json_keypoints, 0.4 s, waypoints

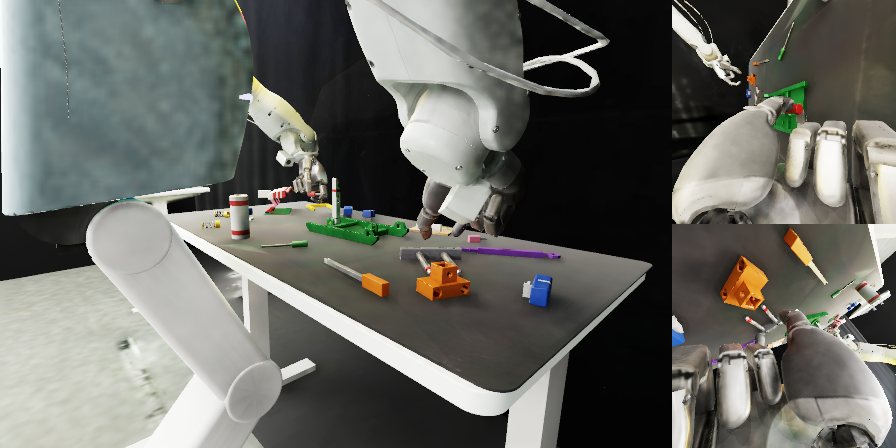R 302 -402 90, 16 49 -85, -95 32 1, 42, tips -40 -70 204, -36 -118 203, -18 -75 101, 2 -78 93, 20 -85 82. L 455 134 92, -70 -56 -44, 51 3 -86, 11, tips -41 90 191, -42 110 193, -21 77 100, 0 79 94, 18 86 83. Camera -139 -683 200, 63 75 -19, 77 -64 0
{"right": {"points": [282.9, -461.2, 192.4, 331.5, -411.9, 89.7, 273.0, -392.1, 90.1], "thumb": [-40.1, -70.0, 204.0], "index": [-35.6, -117.8, 203.0], "middle": [-17.5, -75.4, 101.5], "ring": [2.3, -77.6, 93.5], "little": [20.0, -84.8, 81.7]}, "left": {"points": [539.5, 201.7, 144.3, 463.4, 134.8, 78.3, 447.5, 133.8, 104.8], "thumb": [-41.1, 90.3, 191.0], "index": [-42.1, 109.7, 192.8], "middle": [-20.6, 77.5, 100.0], "ring": [-0.5, 79.2, 93.9], "little": [17.9, 86.0, 82.7]}}

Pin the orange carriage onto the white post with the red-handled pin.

{"right": {"points": [279.5, -469.3, 190.8, 329.6, -421.5, 87.6, 268.8, -400.8, 87.7], "thumb": [-40.0, -70.3, 203.9], "index": [-35.4, -117.2, 202.9], "ring": [2.3, -77.5, 93.5]}, "left": {"points": [542.6, 200.2, 143.7, 463.0, 132.9, 83.4, 452.9, 132.3, 100.7], "index": [-42.1, 109.6, 192.8]}}
